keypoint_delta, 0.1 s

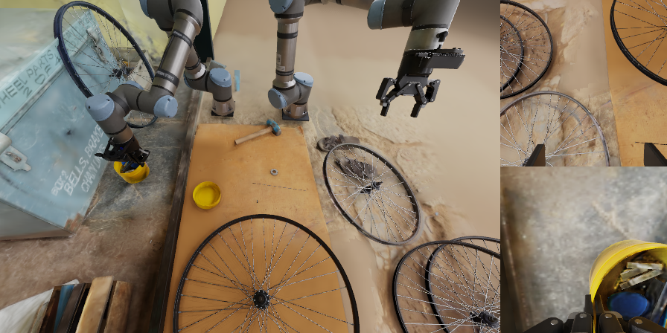R -453 707 510, 0 100 0, -100 0 5, 4. L 452 384 465, -1 88 -47, -100 1 5, 88. Camera 831, 2 81 58, 100 -3 0

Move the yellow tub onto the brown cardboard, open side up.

R500484500496499500505499499 L500500500
